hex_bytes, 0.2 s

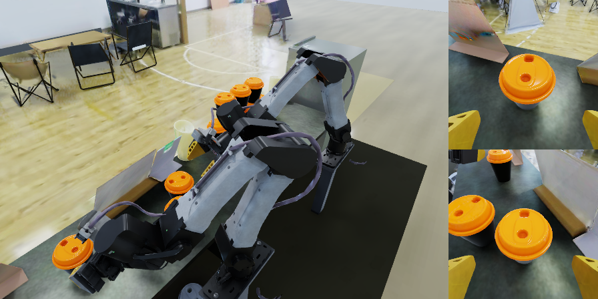R -81 543 627, -76 45 -46, -52 0 86, 93. L -285 543 337, -84 45 31, 34 -1 94, 93. Camera 663, 0 61 79, 100 0 0

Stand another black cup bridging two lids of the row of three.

75C8188948467F37E5000800800800800800800014
